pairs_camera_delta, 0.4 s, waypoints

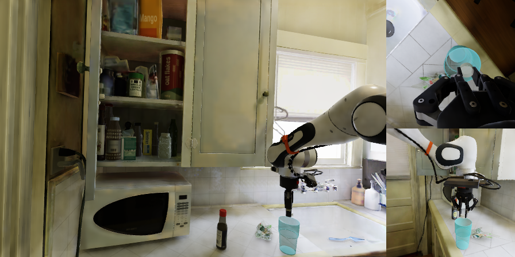R 427 377 833, -2 100 -2, -50 -2 -87, 26. Camera 529, 5 -100 0

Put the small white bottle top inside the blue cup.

position x=+2 y=+40 z=+2 rotation rx=+0.3 ry=+0.2 rz=-0.1 grip=-26
